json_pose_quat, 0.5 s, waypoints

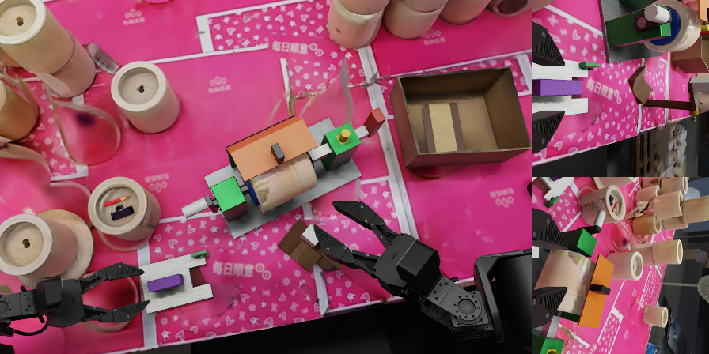R 295 -105 280, 71 50 -50, 58 -81 0, 47. L 275 276 102, -1 -82 -57, -100 1 1, 54. Camera 213 28 1021, 24 -6 -97, -25 -97 0
{"right": {"position": [0.295, -0.105, 0.280], "rotation": [0.152, -0.824, -0.264, -0.479], "gripper": 0.047}, "left": {"position": [0.275, 0.276, 0.102], "rotation": [0.331, 0.626, -0.628, 0.324], "gripper": 0.054}}

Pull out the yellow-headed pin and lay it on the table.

{"right": {"position": [0.363, -0.110, 0.277], "rotation": [0.187, -0.776, -0.246, -0.550], "gripper": 0.045}, "left": {"gripper": 0.055}}
